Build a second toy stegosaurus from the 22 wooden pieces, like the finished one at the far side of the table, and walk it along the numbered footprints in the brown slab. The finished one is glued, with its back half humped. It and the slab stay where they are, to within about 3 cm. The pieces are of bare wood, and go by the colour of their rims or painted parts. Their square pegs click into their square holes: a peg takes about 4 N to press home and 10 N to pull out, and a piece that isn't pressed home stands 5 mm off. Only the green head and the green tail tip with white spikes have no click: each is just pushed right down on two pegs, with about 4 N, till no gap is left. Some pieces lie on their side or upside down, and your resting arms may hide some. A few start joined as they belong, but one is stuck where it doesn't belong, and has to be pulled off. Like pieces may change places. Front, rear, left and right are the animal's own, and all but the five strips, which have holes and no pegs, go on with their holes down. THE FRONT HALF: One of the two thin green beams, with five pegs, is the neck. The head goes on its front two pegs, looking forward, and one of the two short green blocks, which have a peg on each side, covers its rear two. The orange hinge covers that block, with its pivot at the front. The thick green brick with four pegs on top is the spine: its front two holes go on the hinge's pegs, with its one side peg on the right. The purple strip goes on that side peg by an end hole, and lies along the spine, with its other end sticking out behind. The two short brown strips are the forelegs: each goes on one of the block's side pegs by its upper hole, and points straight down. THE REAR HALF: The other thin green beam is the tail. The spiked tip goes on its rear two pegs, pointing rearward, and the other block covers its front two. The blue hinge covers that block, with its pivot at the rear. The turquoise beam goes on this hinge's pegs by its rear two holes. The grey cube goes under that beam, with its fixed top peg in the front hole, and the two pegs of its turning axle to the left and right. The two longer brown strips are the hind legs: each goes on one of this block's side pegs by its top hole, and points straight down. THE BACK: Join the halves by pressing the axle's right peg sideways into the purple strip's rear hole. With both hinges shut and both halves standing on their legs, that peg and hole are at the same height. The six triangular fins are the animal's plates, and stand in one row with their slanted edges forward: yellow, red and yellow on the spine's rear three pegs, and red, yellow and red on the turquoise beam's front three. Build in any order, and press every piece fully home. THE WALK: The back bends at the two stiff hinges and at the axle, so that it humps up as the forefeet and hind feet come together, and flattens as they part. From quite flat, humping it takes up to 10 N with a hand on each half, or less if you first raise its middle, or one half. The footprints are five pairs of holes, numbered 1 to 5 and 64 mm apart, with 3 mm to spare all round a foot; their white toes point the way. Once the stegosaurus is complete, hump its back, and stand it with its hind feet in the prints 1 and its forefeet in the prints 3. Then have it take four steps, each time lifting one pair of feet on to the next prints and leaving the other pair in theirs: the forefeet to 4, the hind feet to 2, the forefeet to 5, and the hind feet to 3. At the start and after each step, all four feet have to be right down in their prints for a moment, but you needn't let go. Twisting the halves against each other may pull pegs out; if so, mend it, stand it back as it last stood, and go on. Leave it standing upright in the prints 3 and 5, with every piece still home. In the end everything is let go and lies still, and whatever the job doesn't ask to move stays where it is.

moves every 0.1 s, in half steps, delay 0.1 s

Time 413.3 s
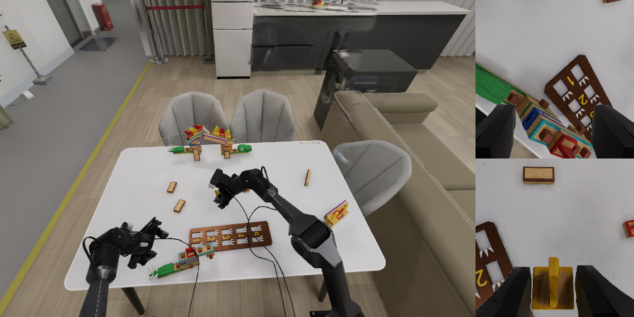C546 R478684370443580519527497596030 L432687324525590535541457581057

R471502406488466503490 L540526464474480465500
R471504400488464505490 L542524464474480465500
R475506409488468503490 L542522464476482465500
R475506405486466505490 L542520466474482465500
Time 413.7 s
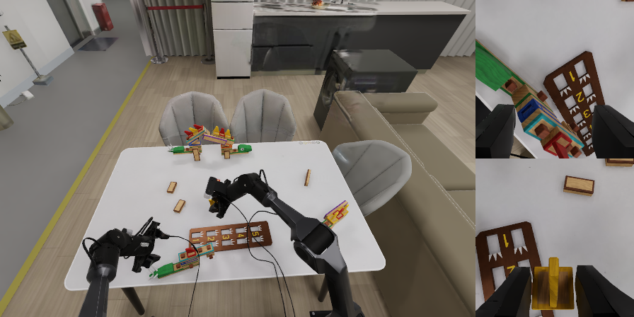C546 R473682359439579508510497599030 L433690322531589533525459588057

R475508399486464505490 L544520466474480463500
R481510405486468505490 L544516466474482465500
R481514401486466505490 L546516464474480463500
R479516395486464507490 L548514464472478459500
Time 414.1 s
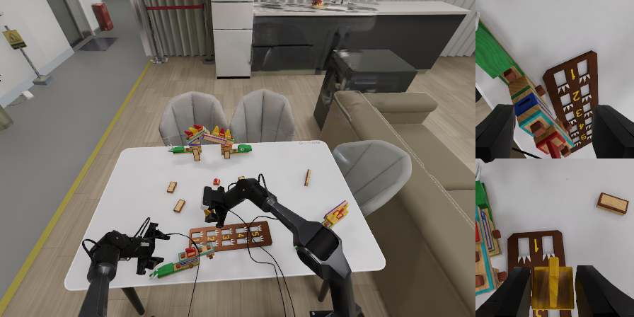C546 R470680347436577498493496600030 L435692322536588532510463592057

R483518409486470507490 L548512466476482463500
R484522411486472507490 L550508466474480459500
R482526411486472507490 L552508467472478457500
R487524431484480505490 L550506468476484461500
